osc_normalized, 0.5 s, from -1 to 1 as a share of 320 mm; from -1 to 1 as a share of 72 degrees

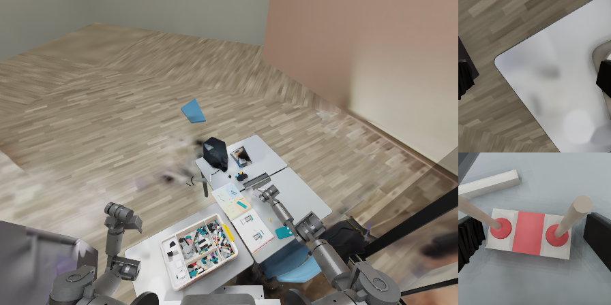R 754 -322 24, 53 -26 -81, -51 -86 -6, 74. L 419 539 212, 1 0 -100, 2 -100 0, 96. Camera -51 -19 1431, 66 -1 -75, -1 -100 1

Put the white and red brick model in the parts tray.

[0.000, 0.001, 0.001, 0.001, -0.007, -0.001, 0.05, 0.000, 0.000, 0.000, 0.000, 0.000, 0.000, -1.00]
